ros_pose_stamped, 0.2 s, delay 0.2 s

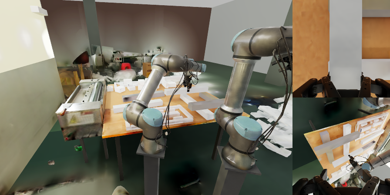R 393 -494 432, 50 61 -61, -35 79 51, 88. L 776 6 107, 0 0 -100, -90 -43 0, 63. Camera -648 123 597, 90 21 -39, 22 -98 -1
right_pose: {position: {x: 0.3933, y: -0.4939, z: 0.4320}, orientation: {x: -0.086, y: 0.894, z: 0.314, w: 0.308}}
right_gripper: {position: 0.0875}
left_pose: {position: {x: 0.7760, y: 0.0060, z: 0.1070}, orientation: {x: 0.845, y: -0.534, z: 0.003, w: 0.000}}
left_gripper: {position: 0.0628}

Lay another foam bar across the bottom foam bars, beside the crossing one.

right_gripper: {position: 0.0876}
left_pose: {position: {x: 0.7612, y: -0.1256, z: 0.0985}, orientation: {x: 0.845, y: -0.534, z: 0.001, w: 0.000}}
left_gripper: {position: 0.0233}
